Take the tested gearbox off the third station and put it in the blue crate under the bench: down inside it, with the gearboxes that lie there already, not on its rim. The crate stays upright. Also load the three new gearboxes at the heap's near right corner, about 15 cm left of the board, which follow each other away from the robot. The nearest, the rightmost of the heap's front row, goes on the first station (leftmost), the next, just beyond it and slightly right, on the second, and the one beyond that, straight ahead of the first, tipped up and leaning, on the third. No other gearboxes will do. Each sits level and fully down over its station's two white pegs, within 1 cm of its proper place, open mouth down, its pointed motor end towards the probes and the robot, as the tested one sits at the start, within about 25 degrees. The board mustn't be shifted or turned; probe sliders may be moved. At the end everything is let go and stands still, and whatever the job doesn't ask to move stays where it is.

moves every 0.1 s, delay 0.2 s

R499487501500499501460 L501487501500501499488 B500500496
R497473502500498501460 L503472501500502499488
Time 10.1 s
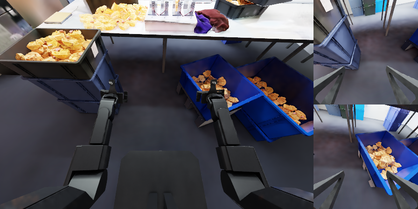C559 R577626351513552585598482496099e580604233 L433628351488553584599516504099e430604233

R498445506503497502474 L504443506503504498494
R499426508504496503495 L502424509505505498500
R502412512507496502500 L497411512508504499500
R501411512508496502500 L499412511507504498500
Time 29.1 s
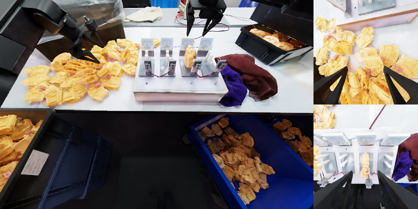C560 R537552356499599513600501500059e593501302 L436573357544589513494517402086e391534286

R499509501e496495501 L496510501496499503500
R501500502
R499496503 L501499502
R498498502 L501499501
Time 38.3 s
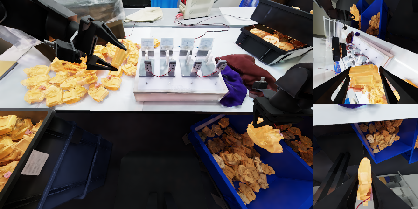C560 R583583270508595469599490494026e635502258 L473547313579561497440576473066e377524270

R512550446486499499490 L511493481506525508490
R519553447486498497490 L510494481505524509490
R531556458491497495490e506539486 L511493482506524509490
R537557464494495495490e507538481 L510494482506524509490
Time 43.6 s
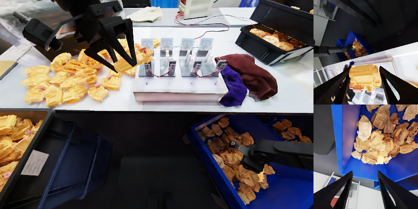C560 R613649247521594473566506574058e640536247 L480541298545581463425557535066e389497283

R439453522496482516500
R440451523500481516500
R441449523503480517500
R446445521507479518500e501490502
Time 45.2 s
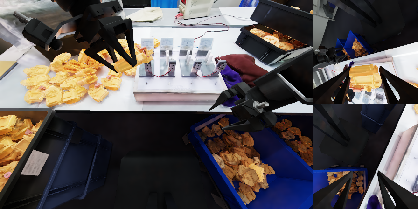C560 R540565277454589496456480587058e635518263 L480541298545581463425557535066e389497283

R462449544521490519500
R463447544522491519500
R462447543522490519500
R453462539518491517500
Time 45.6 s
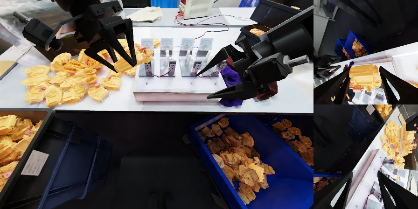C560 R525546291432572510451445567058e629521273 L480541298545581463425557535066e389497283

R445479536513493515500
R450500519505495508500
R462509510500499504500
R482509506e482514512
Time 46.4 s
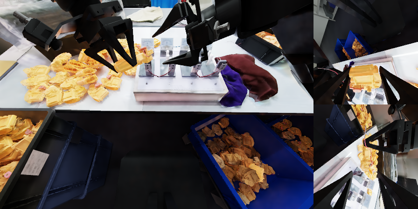C560 R500536307415551515460420545058e610535291 L480541298545581463425557535066e389497283

R499498503
R499498501
R498498500
hold
hold
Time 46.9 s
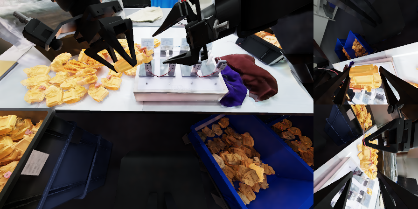C560 R500536308415551516460420545058e610535291 L480541298545581463425557535066e389497283

hold
hold
R495504501500501499500
R490507503
R480512502499501499500
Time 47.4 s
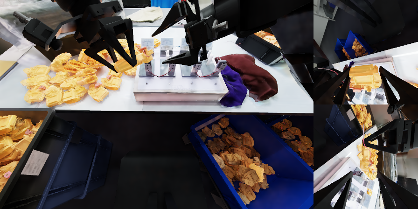C560 R499536308416551516460420545058e609535292 L480541298545581463425557535066e389497283

R475520503
R478520500
R484518500
R493513501
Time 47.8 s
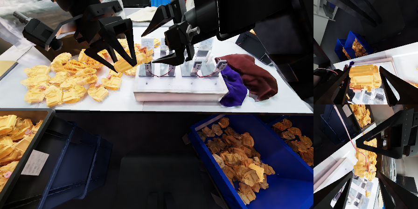C560 R492538310416551519461419544058e603536296 L480541298545581463425557535066e389497283

R497509500
R500508499
R500508499
R500508499
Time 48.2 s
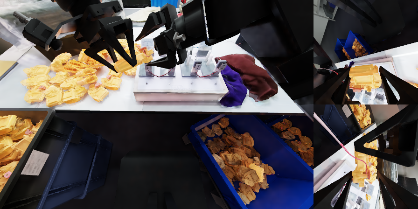C560 R489540311416551518461419545058e600538297 L480541298545581463425557535066e389497283

R500508499
R500506499
R500503500
hold
R500501500500501500460
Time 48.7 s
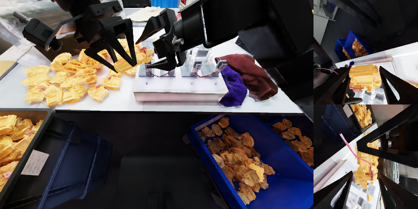C560 R489541310416552518460420545058e600539297 L480541298545581463425557535065e389497283

R500501500500501500460
R500501498500499500470
R500499498500499500481
R500499499500500500482
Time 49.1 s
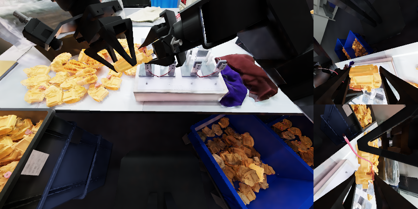C560 R489542311417552519461420546034e600539297 L480541298545581463425557534065e389497283

R500499499500500500482
hold
hold
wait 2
L500500500500500500523
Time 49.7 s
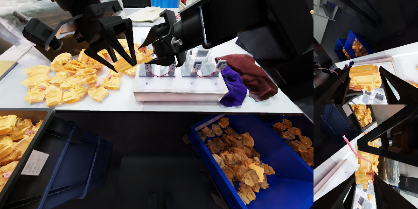C560 R489542311417552518461421546034e600539297 L480541298545581463425557534065e389497283

L500500500500500500523
L500500500500500500518
hold
hold
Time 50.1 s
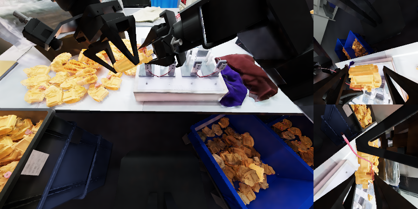C560 R489542311417552518461421546034e600539297 L480541298545581463425557535085e389497283

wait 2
L496493503
L492486507
L485479518500493499500
L479477526500486498500
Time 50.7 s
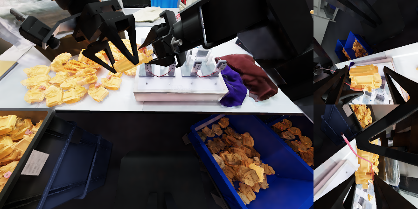C560 R489542311417552518461421546034e600539297 L480540297544581461426557535086e389496282

R504500504497506500490 L482490524500479496500e484496479
R509499507493513500490 L489504519499476494500e485504482
R516500511489521500490 L488514514498478496500
R523500514486527500490 L489518512497478496500
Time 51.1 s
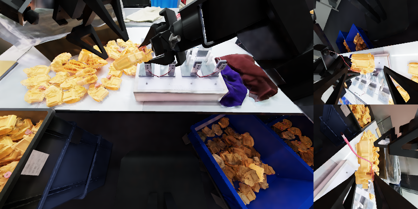C560 R489541312417552521464423552034e600539297 L475534305555579472423561519086e385495277

R524500512485528499490 L491521511496478495500
R523499510484527500490 L492518510497479495500
R521499509485527500490 L492517509497479496500
R522499511485528500490 L491518508497479496500
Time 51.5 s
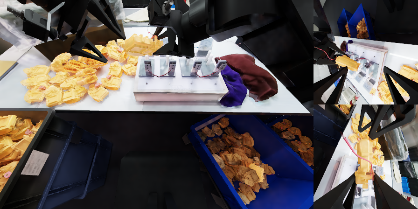C560 R497540319430559540492437577034e604538295 L471540313566574490425566491086e379499272

R521498509484527501490 L490520509496479497500
R519495510485526502490e500484504 L488521510495479499500
R515493510486526503490e498477507 L488521512494479502500
R519492511487527499490 L486522513493479504500
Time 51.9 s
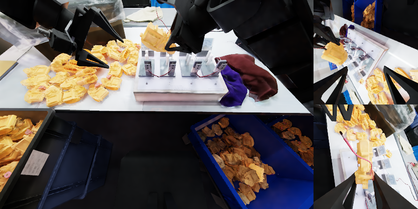C560 R508541325451571550530460586034e604537295 L468546318570571510436568465086e376505268

R518493511485527500490 L484523515491481508500e503509508
R519495513485527499490e500434504 L482526516488482510500e507506514
R524493519487529497490e498432500 L487523518488485510500
R529493523486531497490 L487522518488486513500
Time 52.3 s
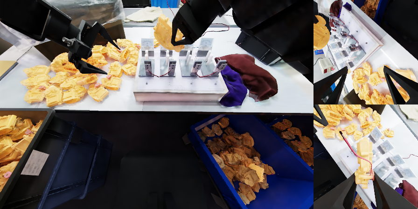C560 R514540328468583546564482575034e603524298 L462554322558579521444557441086e376507269

R527495522485531499490 L485523517487486515500
R524495521485531499490 L484519519488487514500
R523493521485531499490e486455496 L483521518487487514500
R519491522486531499490 L482522518487487515500
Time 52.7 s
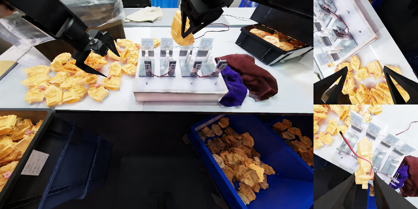C560 R524539334487593534590496544034e601502298 L458563327539591515449535421086e382504277

R520505524490525499490 L483523518487487516500
R519522524491519500490 L483524518488486516500
R515532515494511500490e498507503 L486533514491489513500
R510534508496504500490e501507502 L490541510494492509500
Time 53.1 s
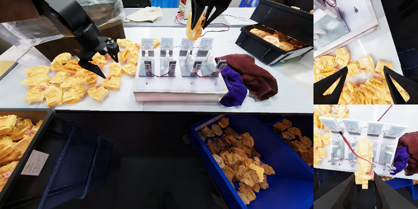C560 R532539341498598519600501508034e596491297 L452572332518598501460508409086e392499287

R508519503 L494538503496496505500
R505511501 L497537497496499503500
R505507501 L499521497
R505503501e502497498 L501510499
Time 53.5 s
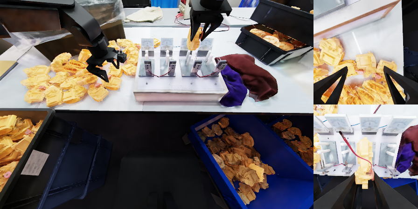C560 R535549343499599514600501503034e596493298 L449583335508600496468499405086e399500293

R504501501e502496498 L501504500
R506499502 L501504500
R505495503 L501504500
R504495503 L501504500
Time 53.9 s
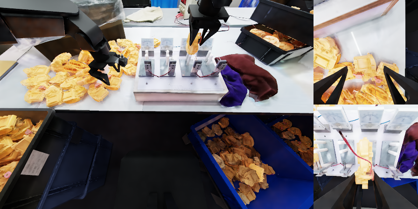C560 R535552343498599512600501503034e596494298 L449586335507600495468498405086e399502294

R503497502 L501504500
R501498501 L500504499
L500502500
hold
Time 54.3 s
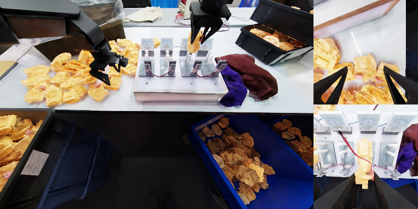C560 R536551343499599514600501502034e596494298 L449587335507600495468498405086e400503294

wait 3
R502506498 L500505500
R504512496 L500509500500499499500
R503518495 L500511499
R501522493e500504501 L499510500
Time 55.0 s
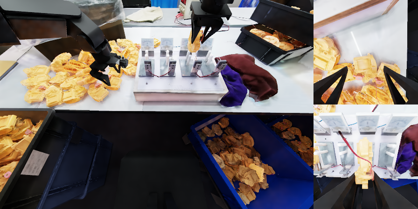C560 R537551344499599515600501501034e597494298 L449588335507600495468497405086e400503295

R497524493499499499490e496503503 L500507502501499498500
R500520496500499497490 L501508502
R496518497 L500508501
R495522497499499497490 L499509501500498499500
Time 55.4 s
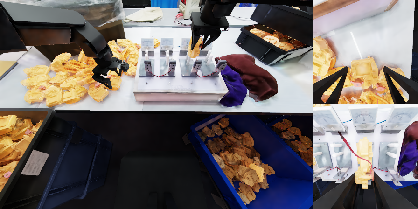C560 R538557344498599516600502499034e598495298 L449593335508600495468498405086e400507295

R495528495499499497490 L500508501
R494533494498498498490 L501508500
R494538490496497498490 L502508501501499498500
R494543487495498497490 L502508501
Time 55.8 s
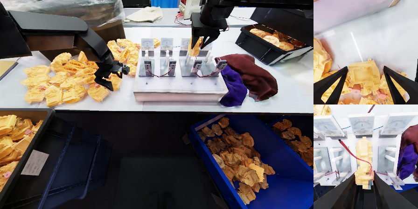C560 R538557347500598521600501498033e598496298 L449597335509599495470498405086e400509295

R495542485493498497490 L501504500
R500500500500500500490 L500500500 B500500500
R500500500500500500490 L500500500500500500500
R500502500
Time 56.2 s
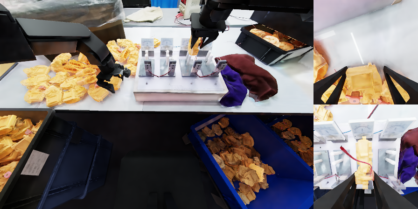C560 R538558348500597525600501497034e598497298 L449600334510599495470498405086e400512296

R499506498
R498505498
R499505498
R498498498
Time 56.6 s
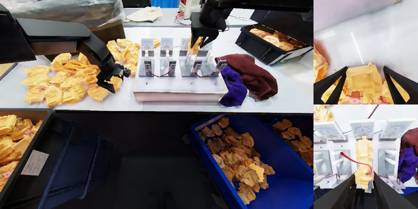C560 R538557348499597525600501497033e598497298 L449600335510599495470498405086e400512296

R498491497
R496489493497500499490
R495489488495500498490
R493493485494499498490
R490496484494498498490
R490502487496497498490
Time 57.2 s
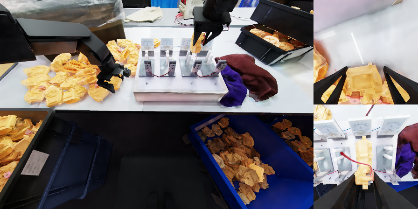C560 R539554345501598519600500495033e597493297 L449600335510599495470498405086e400512296

R492509490497497498490e492496503
R494510492498497499490e494497502
R494504496500497498490
R493499496
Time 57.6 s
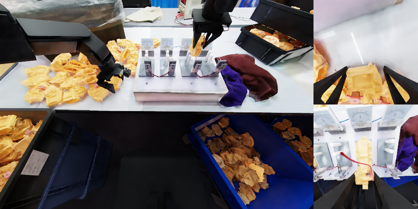C560 R538555342501599513600500494033e596491297 L449600335510599495470498405086e400512296

R493500496
R493502496
R493502496
R494501497
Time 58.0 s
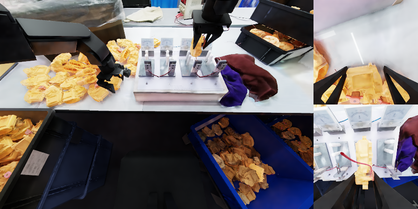C560 R538555342502599514600499494033e596491297 L449600335510599495470498405086e400512296

R497501498
hold
hold
hold
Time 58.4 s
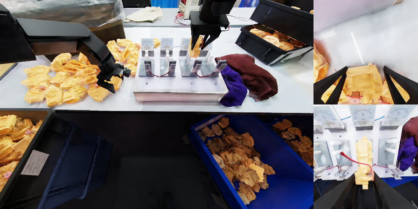C560 R537555341502599514600498497033e595490298 L449600335510599495470498405086e400512296

hold
R499505501 L500497500
R498510501 L500493501
R499516502 L500490501
R499520502499499500490 L499489502
R500521503498499499490 L500488503
R501520504 L500490503501499500500
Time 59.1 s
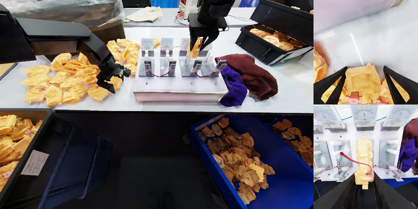C560 R536557341502599515600498498034e594491298 L450599334510599494470497405086e400511296

R501521503499500499490 L500498501
R501525501499499499490 L499503501
R501525500 L499506501
R500522500 L499508500
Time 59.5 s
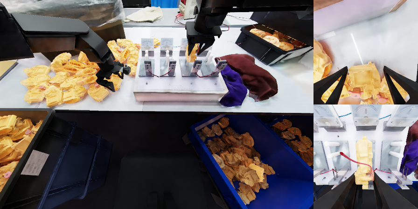C560 R536563342503599516600497500034e594495300 L450597335511599494471498404086e400510295

R500515501 L498507499
R500510500 L499505498
R500506501
R500506501
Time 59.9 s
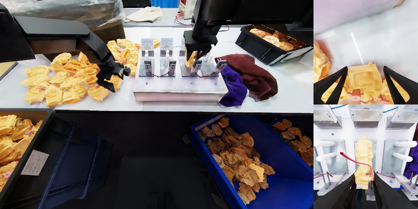C560 R536568342504599515600496500034e594499301 L450599335510599495471498404086e400511295

R500506501
R500506501
R500504501
R500502501
hold
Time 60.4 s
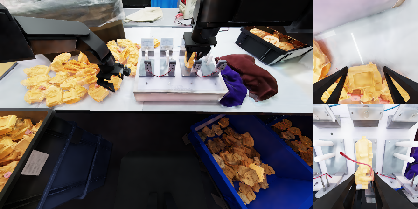C560 R536569342504599515600496500034e594499301 L450599335510599495471498404086e400511295

hold
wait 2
R500500501500500499523 L500500500500500499461
R500500500500500499523 L500500500500500499461
R500500500501500500518 L499501500500500500474
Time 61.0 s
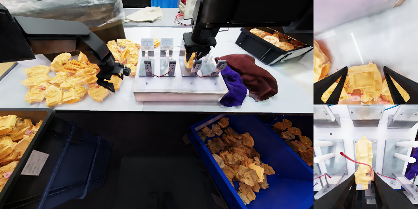C560 R536569343504599514600496500035e593500301 L450599335510599495471498404080e400511296

R503500500 L499501500500500500482
R503500499 L499500500500500500482
R502500499 L499500500500500500482
R502500500
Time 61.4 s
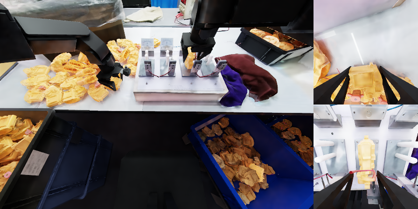C560 R535569343504599515600496501055e593499301 L450599335511599495471498404066e400511295

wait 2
R502491499 L502493500
R502482498 L502485499
R500460497 L506465499
R499439497 L508446501
R496433495506493500500 L511438499506505496490
R493440490509486499500 L513444492508509492490
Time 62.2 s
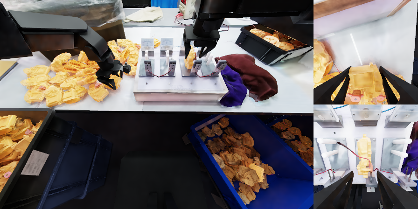C560 R536561341504599513600496500055e594494299 L451592334511599493473496404066e399508295

R489467484512477499500 L516460482510514486490
R485487483516471499500 L521467483514518481490
R484500477514468499500 L525471477512520478490e467528472
R482500476515467499500 L524478473511520480490e472533474
